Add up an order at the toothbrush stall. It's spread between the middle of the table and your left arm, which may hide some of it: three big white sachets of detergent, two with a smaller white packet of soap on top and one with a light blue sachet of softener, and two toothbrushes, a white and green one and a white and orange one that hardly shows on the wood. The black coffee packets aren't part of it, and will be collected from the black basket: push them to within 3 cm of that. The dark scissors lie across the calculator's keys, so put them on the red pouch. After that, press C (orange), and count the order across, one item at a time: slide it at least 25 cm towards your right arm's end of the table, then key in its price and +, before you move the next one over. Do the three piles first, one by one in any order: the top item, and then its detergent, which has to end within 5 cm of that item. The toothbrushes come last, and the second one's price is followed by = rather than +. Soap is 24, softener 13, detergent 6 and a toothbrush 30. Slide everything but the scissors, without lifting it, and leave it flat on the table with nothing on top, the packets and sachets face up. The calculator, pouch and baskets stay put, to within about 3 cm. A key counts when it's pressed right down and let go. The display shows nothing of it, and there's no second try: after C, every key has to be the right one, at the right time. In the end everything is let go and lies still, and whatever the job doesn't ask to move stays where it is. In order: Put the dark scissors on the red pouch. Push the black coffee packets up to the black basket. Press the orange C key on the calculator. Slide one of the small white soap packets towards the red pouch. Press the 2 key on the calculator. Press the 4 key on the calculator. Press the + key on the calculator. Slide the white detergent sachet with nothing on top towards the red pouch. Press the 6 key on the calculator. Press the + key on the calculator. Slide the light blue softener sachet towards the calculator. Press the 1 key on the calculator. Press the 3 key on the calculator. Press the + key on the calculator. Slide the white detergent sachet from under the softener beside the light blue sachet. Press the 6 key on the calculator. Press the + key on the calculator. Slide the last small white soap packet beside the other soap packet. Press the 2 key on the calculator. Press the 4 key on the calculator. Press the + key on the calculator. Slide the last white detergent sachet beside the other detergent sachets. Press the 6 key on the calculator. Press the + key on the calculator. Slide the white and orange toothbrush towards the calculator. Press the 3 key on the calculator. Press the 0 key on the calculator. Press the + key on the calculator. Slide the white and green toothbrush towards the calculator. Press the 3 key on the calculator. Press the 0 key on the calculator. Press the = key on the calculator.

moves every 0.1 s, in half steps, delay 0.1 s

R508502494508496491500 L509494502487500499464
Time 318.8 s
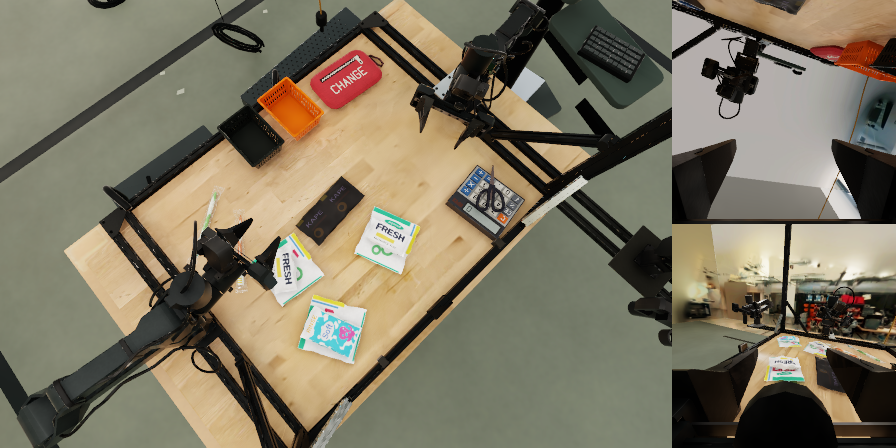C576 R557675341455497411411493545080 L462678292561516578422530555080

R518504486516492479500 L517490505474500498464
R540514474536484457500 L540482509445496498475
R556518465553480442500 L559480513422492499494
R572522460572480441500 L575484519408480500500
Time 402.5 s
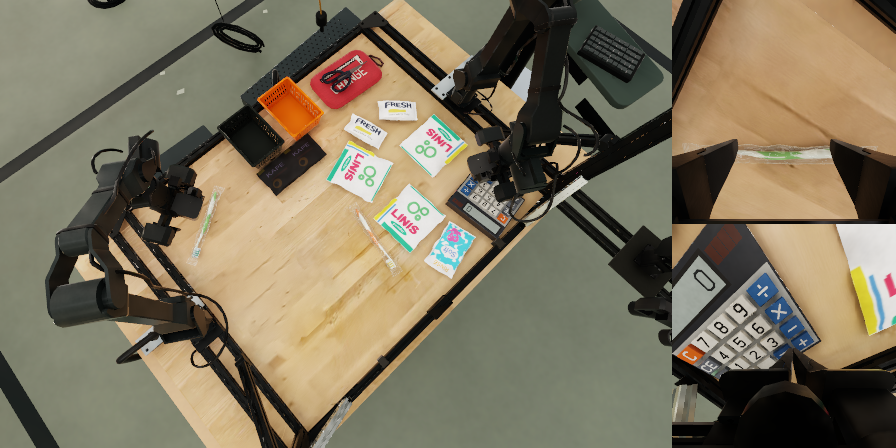C576 R600715337503600503479498598000 L403709309500600499525501597077

R492520506
R500514500
R501508501
R500490503
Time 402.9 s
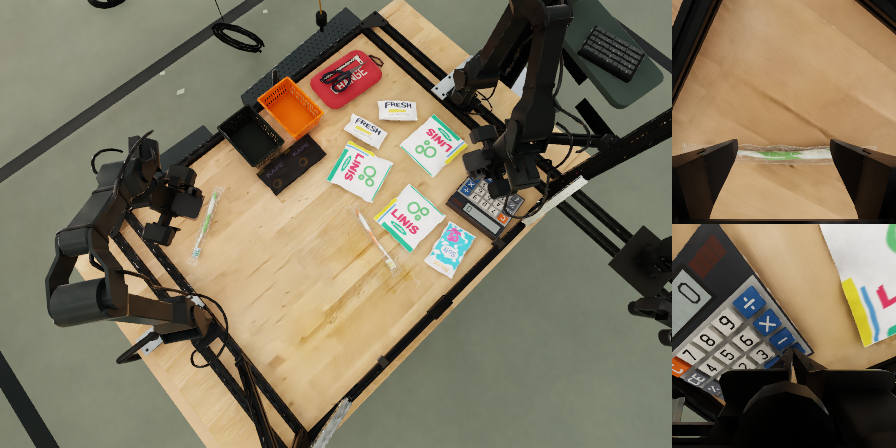C576 R597718338500600501479499598000 L403710310500600499525501597077

R500476503
R501480499
R500492500
hold
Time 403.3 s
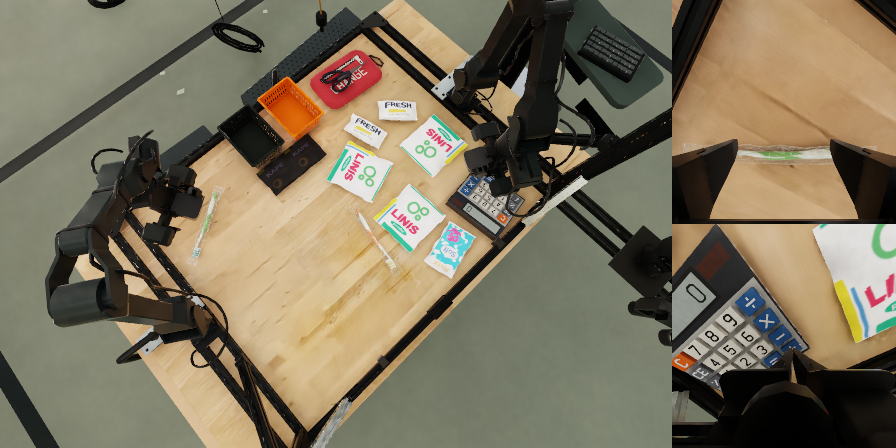C576 R597715339500600502479498598000 L403710310500600499525501597077

hold
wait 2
R507500463 L503516500
R512500424 L506534497
R509500443 L507548498
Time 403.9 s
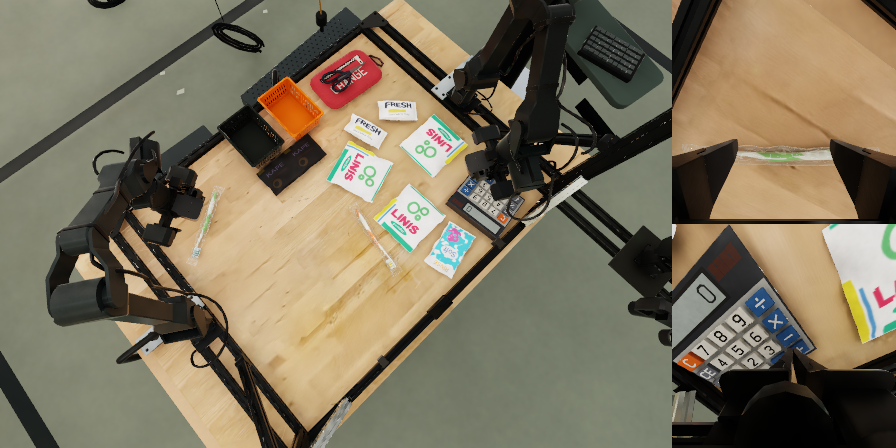C576 R598715332500600501479499598000 L404713309500600499525501597077

R503500481 L504552498
L513538495
L520524493
L528510493
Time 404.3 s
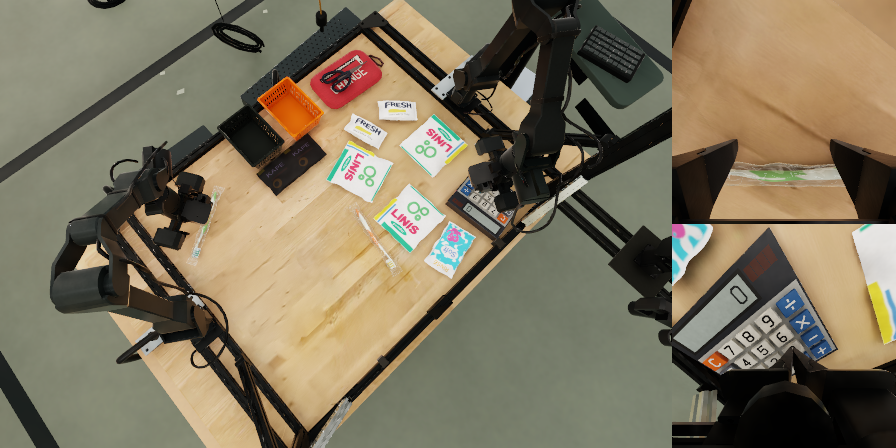C576 R599715329500600501479499598000 L406720309500600500525501597077

L531504490
L550500483
L568500476
L584500471500496500500
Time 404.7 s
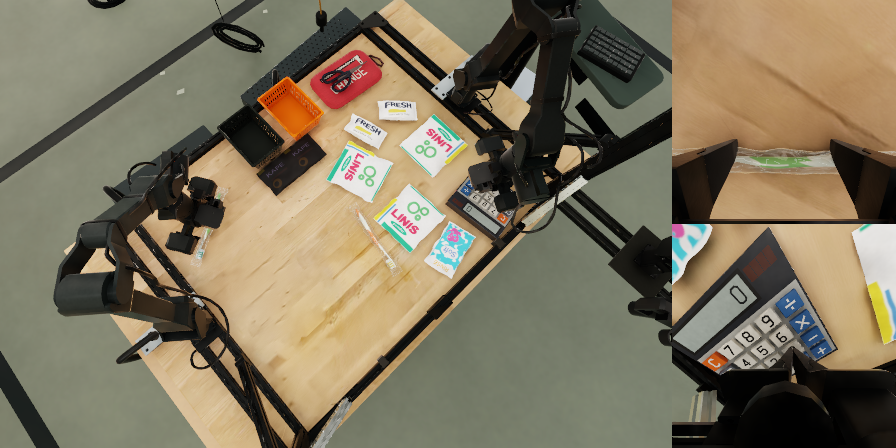C576 R599715329500600502479499598000 L414721306500600499525501597077

L588500469
L589500470500492500500
L589500470500490500500
L591500472500488500500
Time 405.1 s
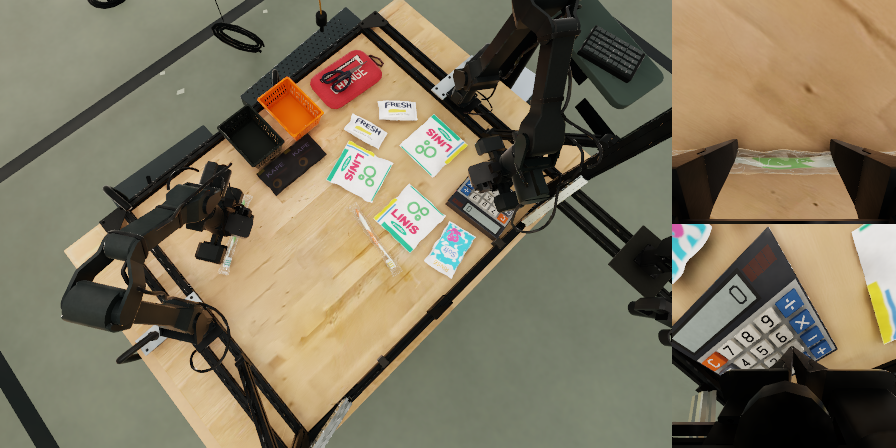C576 R599715329500600502479498598000 L431721300499600499522501598077

L592498473500486500500
L592498476500484500500
L592500476500480500500
L594500480500478500500
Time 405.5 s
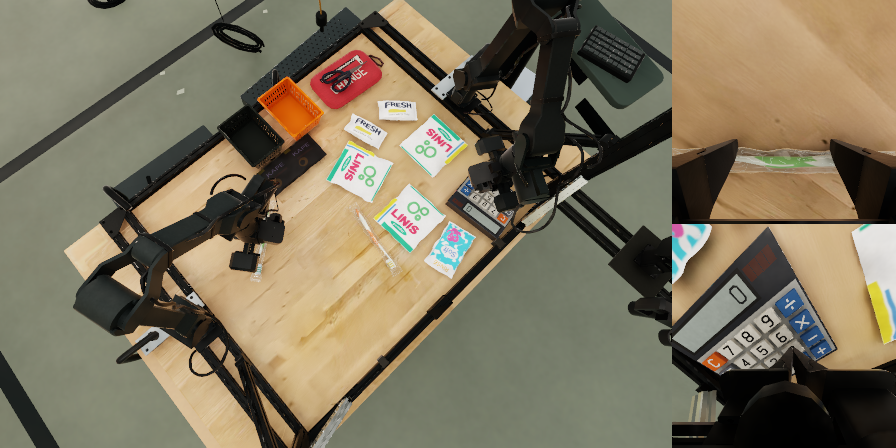C576 R599715329500600502479498598000 L452721294499600499510501599077

L594498483501476499500
L594498489501474499500
L596498490500472500500
L596498496500470500500
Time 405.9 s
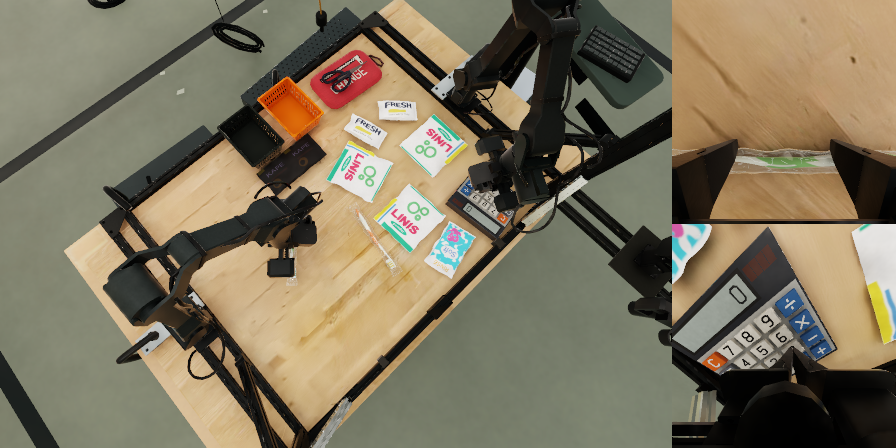C576 R599715329500600502479498598000 L468721291499600499495501600077

L598498500500468500500
L596498504500466500500
L597498510500462500500
L596496517501460499500
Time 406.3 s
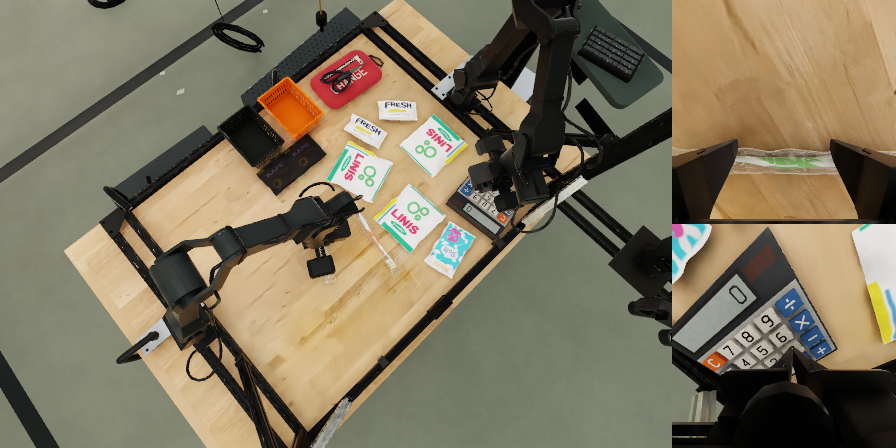C576 R599715329500600502479498598000 L488721291499600499473500596077

L592496521500460500500
L569496519500466500500
L547498516500476500500
L510484501500488500500
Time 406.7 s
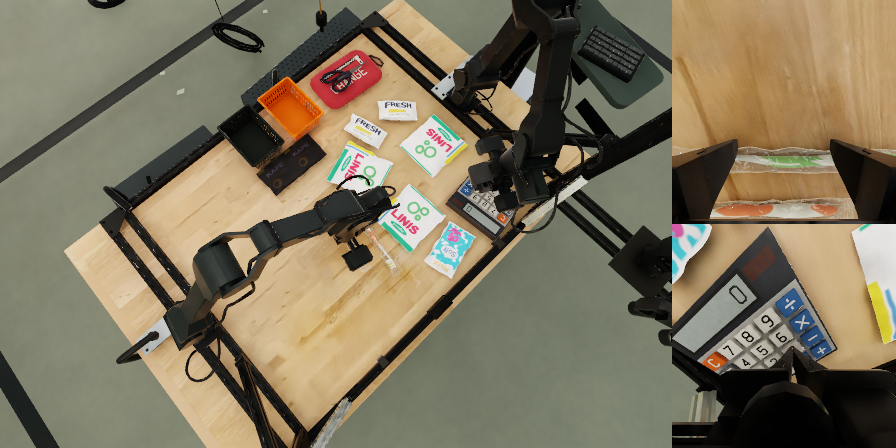C576 R599715329500600502479499598000 L504721295498600499448500586077

L483466489
L454432477
L441406470
L416430456
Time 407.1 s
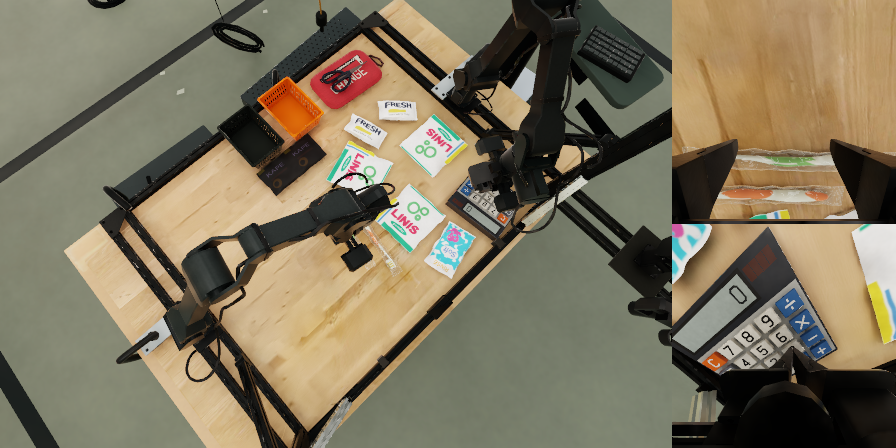C576 R599715329500600502479499598000 L498708292499600500447500585077

L393468443
L410492453
L438494468
L471498484
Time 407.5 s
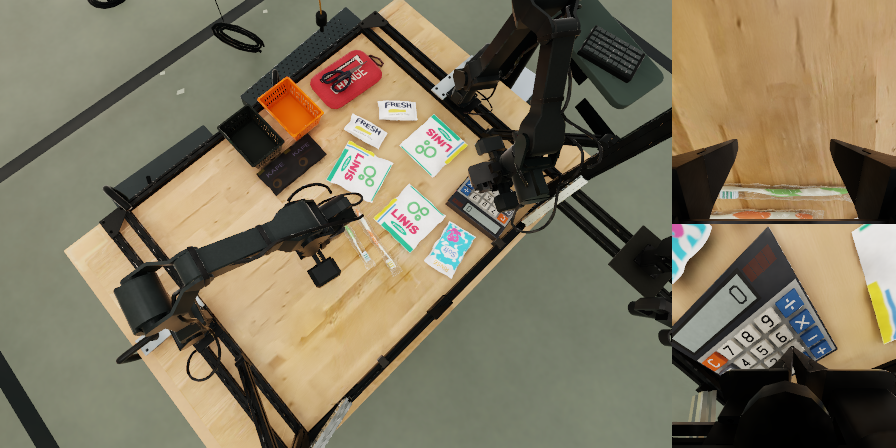C576 R599715329500600502479499598000 L481704283498600499447500585077

L490500496
hold
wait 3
R500508500 L488492495500498500500
R501518501 L478484488500496500500
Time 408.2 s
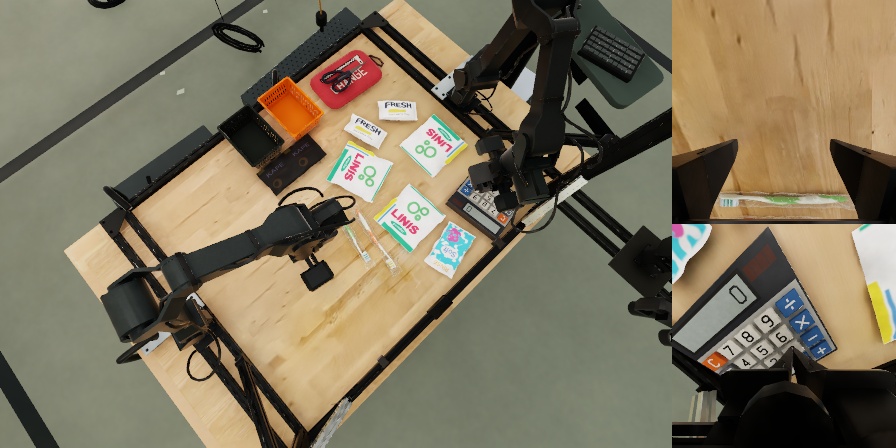C576 R599715329500600502479499598000 L479703282499600499447500585077

R501516501 L451468474500488500500
R500510500 L429456462500484500500
R499492501 L420450457500482500500
R499474501 L419450456500482500500
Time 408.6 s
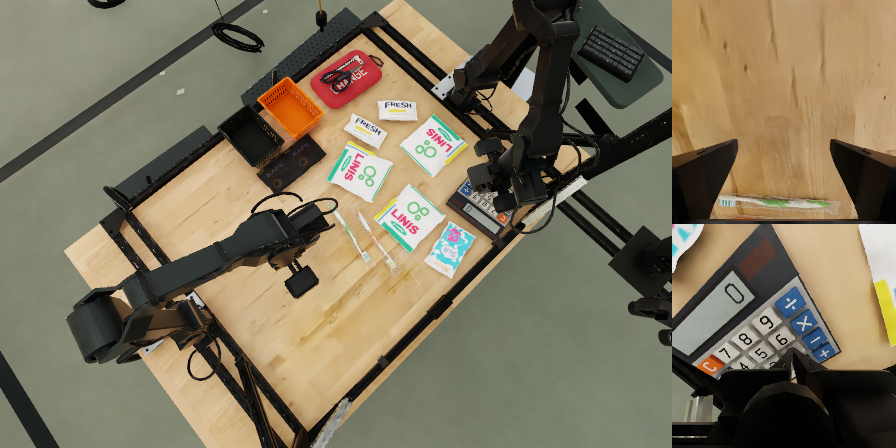C576 R599717329500600501479499598000 L469696276499600500440500580077

R518478495501500493500 L442462469500488500500
R539490487504500484500 L461476481500492500500
R556500480505500477500 L484490491
R560504479504500474500 L494498497
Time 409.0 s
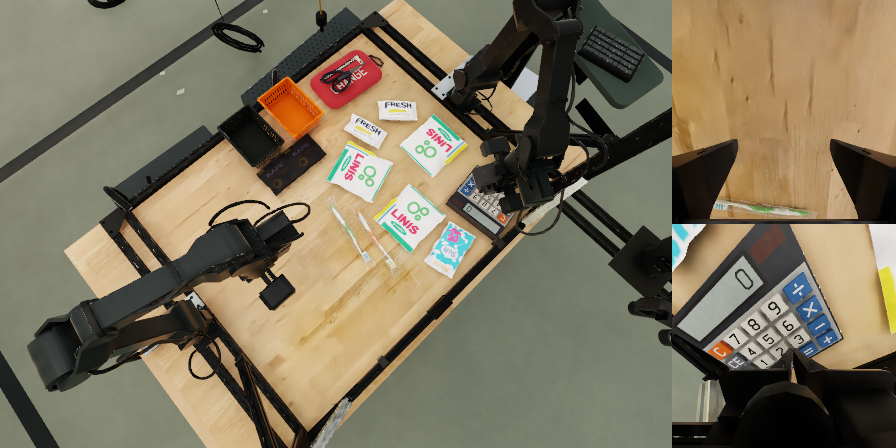C576 R605714327509600503479499598000 L458689271500600500434500575077

R553508481505500477500
R542510484503500481500
R524516492501500490500
R508520497
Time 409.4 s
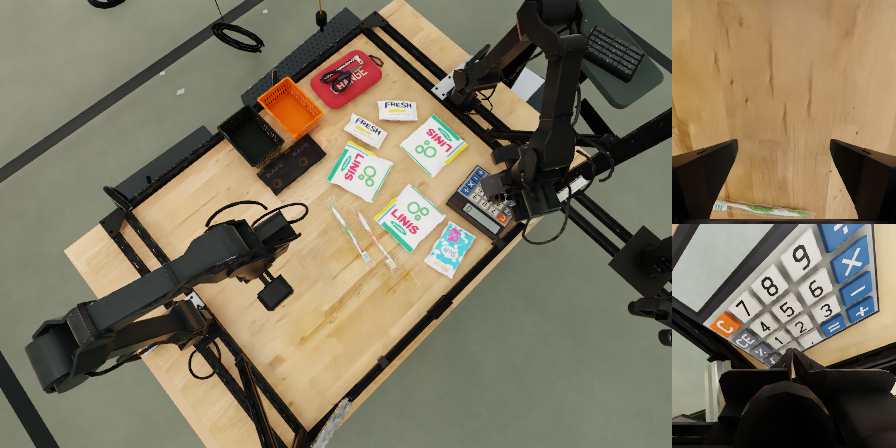C576 R613716325521598506479499598000 L458689271500600500434500575077

R500516500
R499510501
R499490501
R497476503
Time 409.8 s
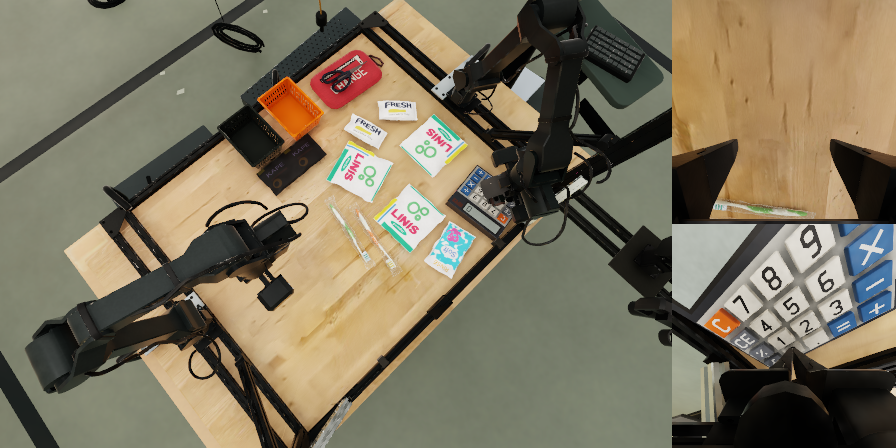C576 R614717324523597505479500598000 L458689271500600500434500575077

R483478509498500509500
R470490524498500517500
R459500536497500524500
R457504539496500526500
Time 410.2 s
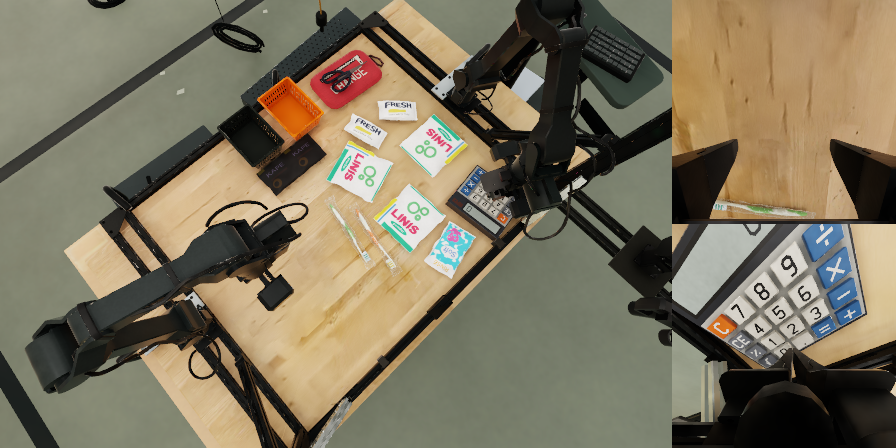C576 R610715327515599505479499598000 L458689271500600500434500575077

R461508534495500523500
R469508528495500517500
R484514515496500510500
R496520504
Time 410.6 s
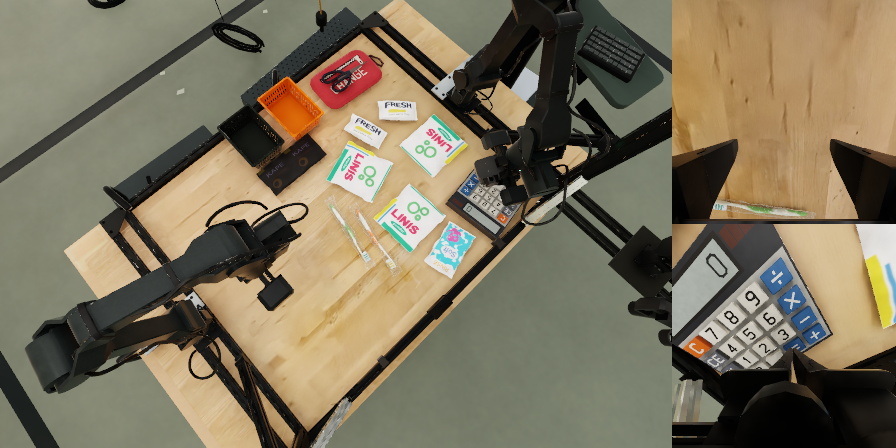C576 R603716334501600502479499598000 L458689271500600500434500575077

R499516499
R499510501
R499490501
R499476501
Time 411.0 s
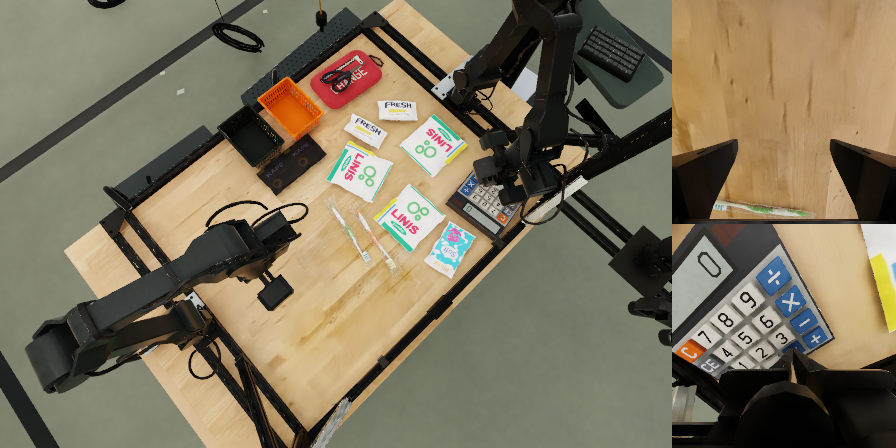C576 R603718334500600501479499598000 L458689271500600500434500575077

R500462497
R500458500
R483430501500500500540
R465404500500500500540
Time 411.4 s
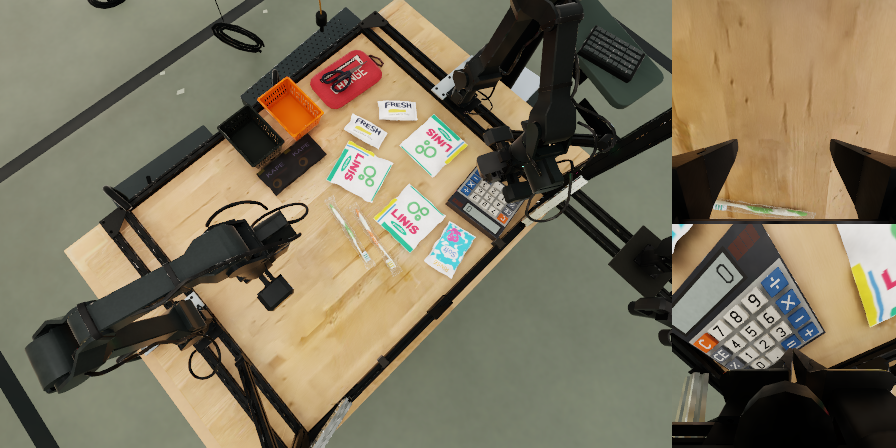C576 R603710334500600501479499598005 L458689271500600500434500575077

R442396501500500500540
R429406503500500500540
R443432503500498500538
R463454502500498500524
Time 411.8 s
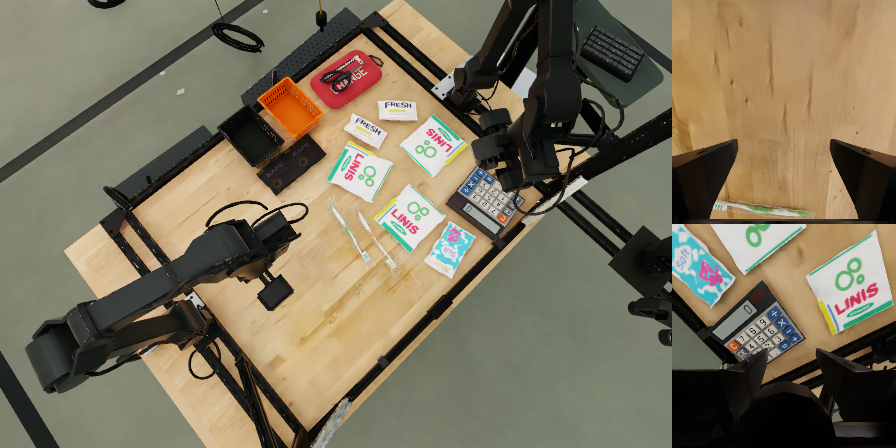C576 R590690334500600501479499598071 L458689271500600500434500575077

R484480499500500500509
R494494500
hold
hold
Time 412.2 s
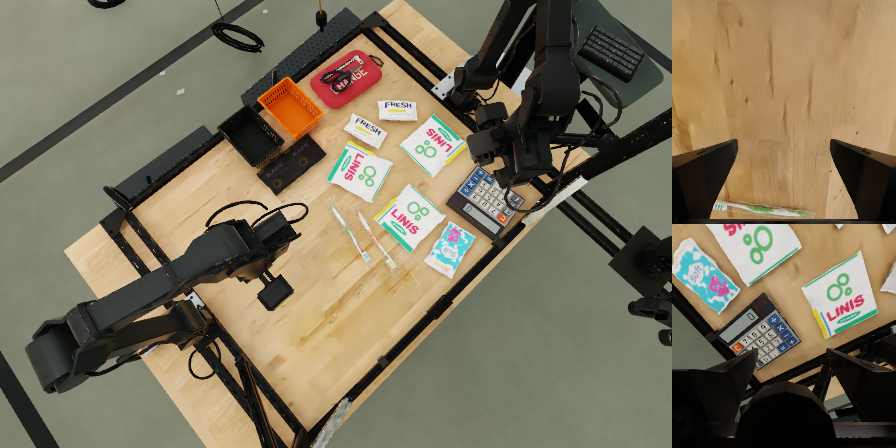C576 R588687334500600501479499598080 L458689271500600500434500575077

hold
hold
hold
hold
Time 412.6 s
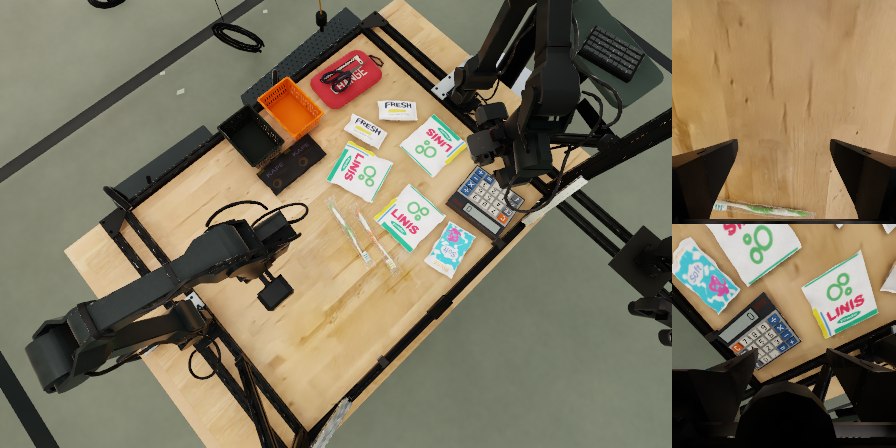C576 R588688334500600502479499598080 L458689271500600500434500575077

hold
hold
hold
hold
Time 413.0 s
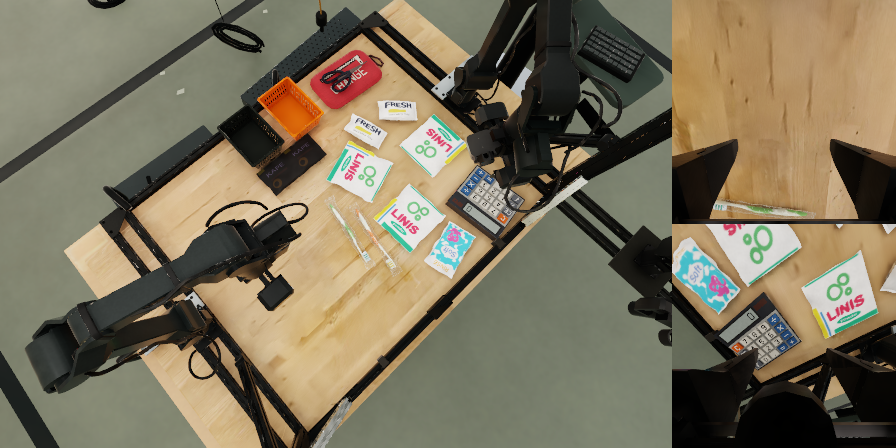C576 R588687334500600501479499598080 L458689271500600500434500575077

hold
hold
hold
hold
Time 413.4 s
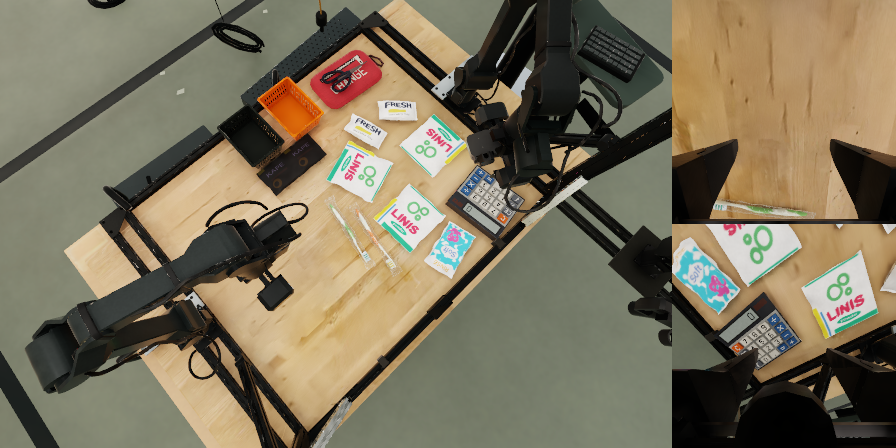C576 R588687334500600501479499598080 L458689271500600500434500575077

done
